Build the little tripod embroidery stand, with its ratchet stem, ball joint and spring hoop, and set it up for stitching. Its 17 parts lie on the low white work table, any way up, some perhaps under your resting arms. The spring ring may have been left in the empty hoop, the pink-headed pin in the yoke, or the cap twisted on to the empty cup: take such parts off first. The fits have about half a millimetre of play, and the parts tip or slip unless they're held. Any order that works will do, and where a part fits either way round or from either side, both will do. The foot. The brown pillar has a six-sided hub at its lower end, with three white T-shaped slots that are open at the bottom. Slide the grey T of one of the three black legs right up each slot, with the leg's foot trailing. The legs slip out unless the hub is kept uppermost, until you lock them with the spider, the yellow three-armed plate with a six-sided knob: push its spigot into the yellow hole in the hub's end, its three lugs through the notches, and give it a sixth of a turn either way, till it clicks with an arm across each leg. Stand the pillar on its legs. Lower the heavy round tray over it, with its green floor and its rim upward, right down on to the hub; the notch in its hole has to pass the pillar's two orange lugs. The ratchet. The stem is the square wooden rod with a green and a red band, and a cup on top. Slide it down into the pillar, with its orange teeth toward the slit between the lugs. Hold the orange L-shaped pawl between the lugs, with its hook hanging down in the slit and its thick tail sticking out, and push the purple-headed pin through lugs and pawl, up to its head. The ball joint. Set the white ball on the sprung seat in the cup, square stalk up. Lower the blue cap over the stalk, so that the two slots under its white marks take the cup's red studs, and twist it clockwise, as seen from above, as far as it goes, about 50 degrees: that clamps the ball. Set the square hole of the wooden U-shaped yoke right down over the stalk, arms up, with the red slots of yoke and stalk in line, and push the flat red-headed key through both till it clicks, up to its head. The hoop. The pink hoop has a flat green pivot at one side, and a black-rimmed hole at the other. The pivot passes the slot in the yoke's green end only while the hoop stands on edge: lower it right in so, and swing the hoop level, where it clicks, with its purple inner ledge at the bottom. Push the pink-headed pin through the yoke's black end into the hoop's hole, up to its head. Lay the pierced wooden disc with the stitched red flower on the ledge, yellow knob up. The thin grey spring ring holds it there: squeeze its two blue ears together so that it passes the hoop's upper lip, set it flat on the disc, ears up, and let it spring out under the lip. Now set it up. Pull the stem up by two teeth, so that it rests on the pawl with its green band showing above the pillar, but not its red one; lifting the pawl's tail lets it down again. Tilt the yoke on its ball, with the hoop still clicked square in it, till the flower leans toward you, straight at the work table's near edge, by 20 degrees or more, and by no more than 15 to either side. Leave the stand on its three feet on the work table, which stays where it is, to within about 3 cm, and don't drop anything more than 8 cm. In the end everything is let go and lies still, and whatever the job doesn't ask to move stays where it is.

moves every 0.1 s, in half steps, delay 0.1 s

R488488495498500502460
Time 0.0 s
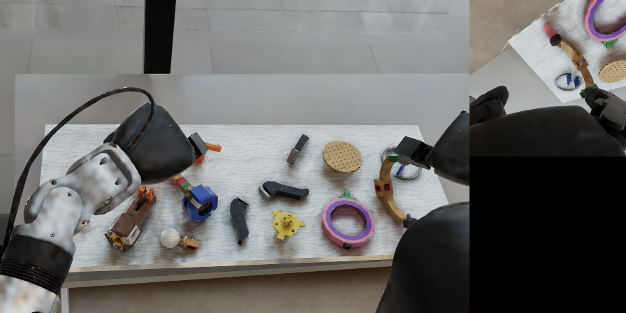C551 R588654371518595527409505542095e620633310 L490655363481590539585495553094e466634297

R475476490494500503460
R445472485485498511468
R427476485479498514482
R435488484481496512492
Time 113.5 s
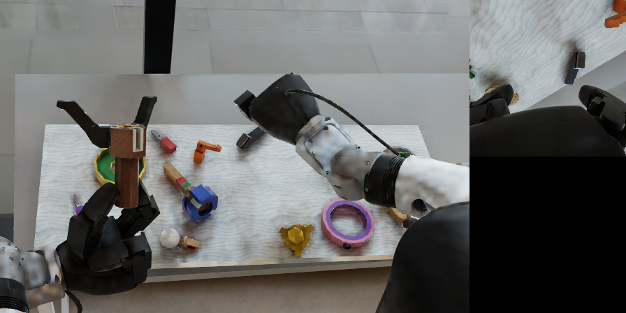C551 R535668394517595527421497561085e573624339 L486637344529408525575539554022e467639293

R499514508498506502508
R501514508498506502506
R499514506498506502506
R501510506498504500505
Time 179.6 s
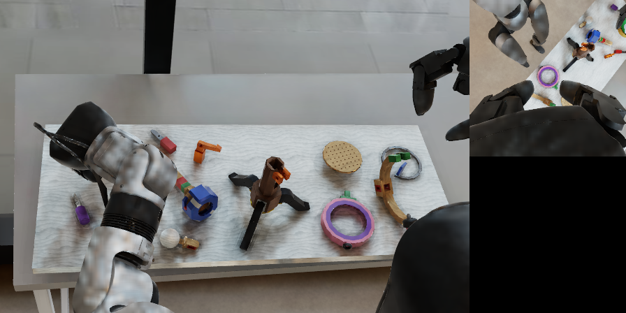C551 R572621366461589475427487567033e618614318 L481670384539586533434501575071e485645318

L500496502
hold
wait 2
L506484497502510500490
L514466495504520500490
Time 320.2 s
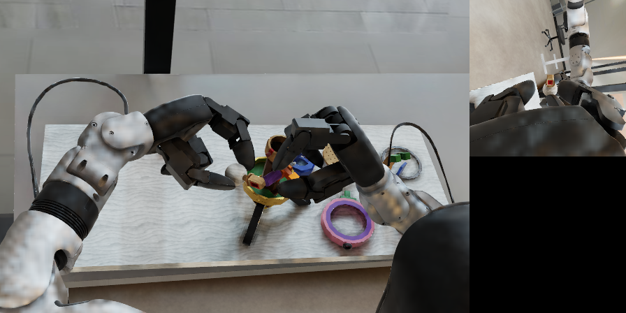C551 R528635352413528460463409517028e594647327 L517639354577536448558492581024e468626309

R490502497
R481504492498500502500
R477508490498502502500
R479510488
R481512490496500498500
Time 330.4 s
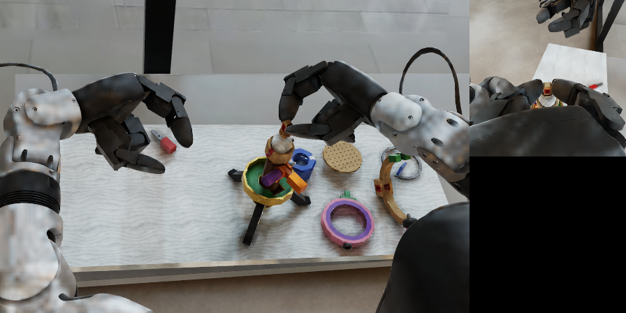C551 R532637373420549466461500592009e594627337 L497636358578536448558492581035e469626311

hold
hold
hold
R500502500500500500525
R500500502500500500525
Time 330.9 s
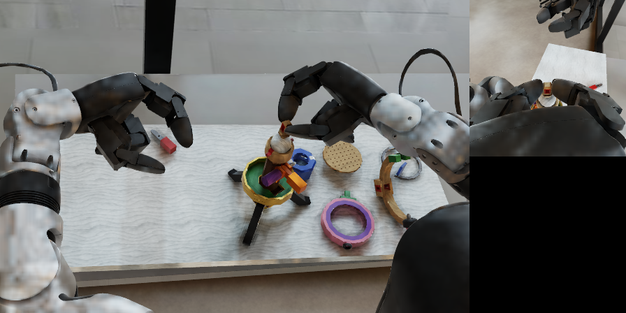C551 R532637373420550466460499592010e594627337 L497636358578536448558492581035e469626311

R510494505500500500519
R519484510500500500513
R521480508500498502510
R515480507502498502508
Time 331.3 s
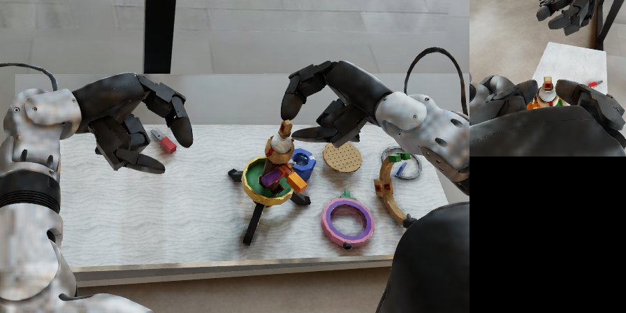C551 R535636374420550466461500592023e596626336 L497636358578536448558492581035e469626311

R512482505502498502506
R511482507502500502506
R511482507502500502505
R510482505502500502505
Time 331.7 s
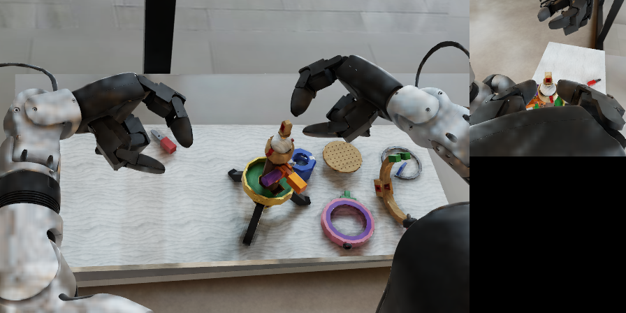C551 R537635375420549466461501592024e597625336 L497636358578536448558492581036e469626311

R506484505504500502505
R502486502504500502505
R500486502504498502505
R500488502502498502505
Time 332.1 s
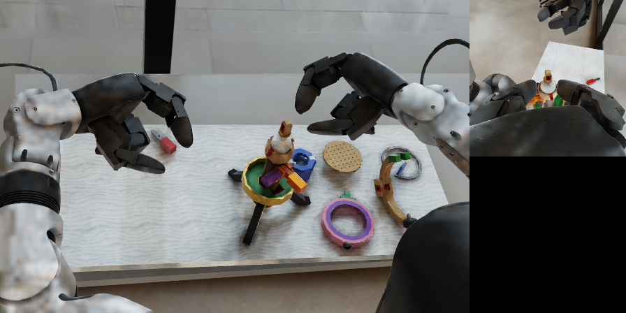C551 R538635375420549466461500592024e598624336 L497636358578536448558492581036e469626311

R500488502502500502505
R500490502502500500505
R500492500502500500505
R498494500502500500505
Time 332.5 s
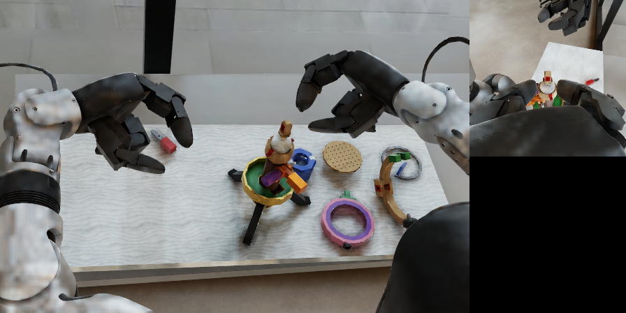C551 R538634375420550466461499592024e598624336 L497636358578536448558492581036e469626311

R500498500500500500505
R500498500500500500505
R498498500500500500505
R500500500500500500505
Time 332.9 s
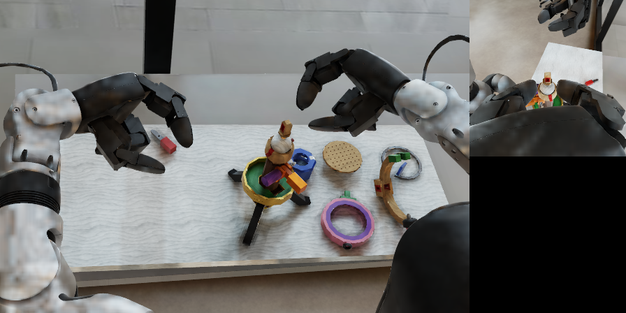C551 R538633375420550466461499592024e598623336 L497636358578536448558492581036e469626311

R500500500500500500505
R500500500500500502505
R515500509505496494540
R528502519511490489540
R534512523518484480531
R526520522522480476520
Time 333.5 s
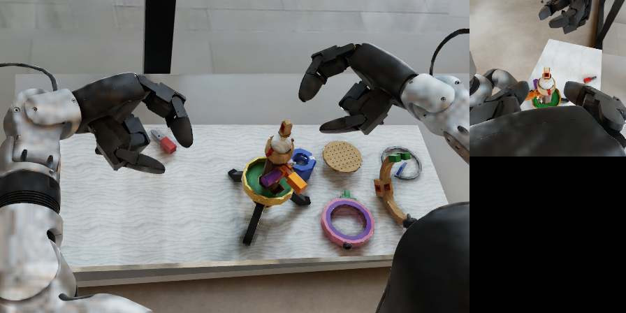C551 R542633378424555465456496590051e599622335 L497636358578536448558492581036e469626311

R518524520525478472513
R516528520525478472510
R514530517525476470508
R510532517527476472506
